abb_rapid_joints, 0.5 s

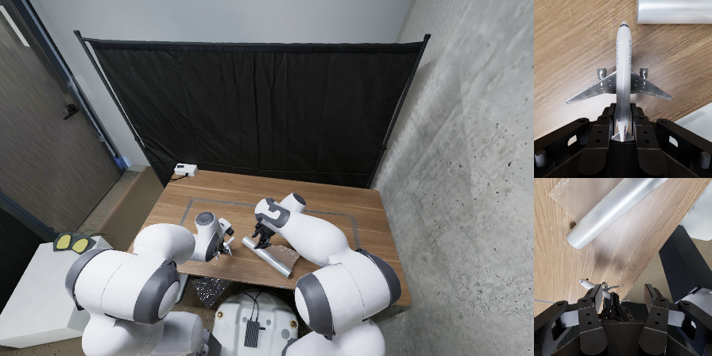R joints 23 -1 -2 -140 46 130 15, 405 11 192, -17 52 -84, -95 -31 0, 50. L joints 5 -8 -16 -163 -9 161 -14, 382 186 108, 9 -4 -100, -54 -84 -2, 16. Camera -90 -57 1151, 69 4 -72, 9 -100 3
T_ROB_R: MoveAbsJ [23.2,-1.1,-2.3,-139.8,45.6,130.2,15.3], vmax, fine, tool0;
T_ROB_R: g_MoveTo 50.0;
T_ROB_L: MoveAbsJ [4.6,-7.6,-16.1,-162.7,-9.4,160.6,-14.4], vmax, fine, tool0;
T_ROB_L: g_MoveTo 15.9;

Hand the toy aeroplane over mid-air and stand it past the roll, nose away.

T_ROB_R: MoveAbsJ [23.2,-1.5,-2.3,-140.2,45.6,130.2,15.3], vmax, fine, tool0;
T_ROB_R: g_MoveTo 49.7;
T_ROB_L: MoveAbsJ [9.6,2.6,-16.7,-161.3,2.4,169.2,-47.4], vmax, fine, tool0;
T_ROB_L: g_MoveTo 0.4;
